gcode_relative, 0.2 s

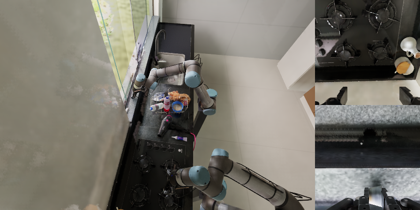R 764 -320 390, 34 0 -94, 0 100 0, 23. L 372 455 682, 49 -2 -87, 3 100 -1, 88. Camera 383 614 1640, 8 -57 -82, -99 -14 0

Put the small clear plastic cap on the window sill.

T1 G91 G1 X-0.3 Y-0.1 Z0.3 A0.0 B0.0 C0.0 S53.8
